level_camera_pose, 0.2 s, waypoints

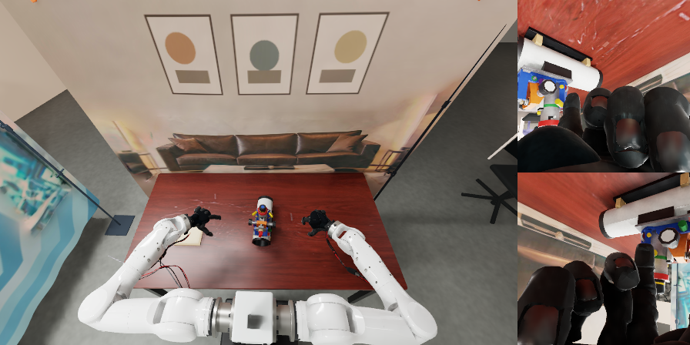R 232 1035 475, -41 90 -12, 31 1 -95, 46, tips -62 -126 167, -33 -178 166, -30 -151 102, -14 -149 95, -2 -130 70. L -266 1036 493, 39 91 -15, 38 -1 93, 74, tips -58 112 204, -35 197 198, -1 133 118, 2 131 100, 14 126 83. Camera 1282, -1 77 63, 100 2 0
R558759369459590488531501405046t500500500i500500500m500500500r500500500l500500500 L434759373539591485538499593074t500500500i500500500m500500500r500500500l500500500

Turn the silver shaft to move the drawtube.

done
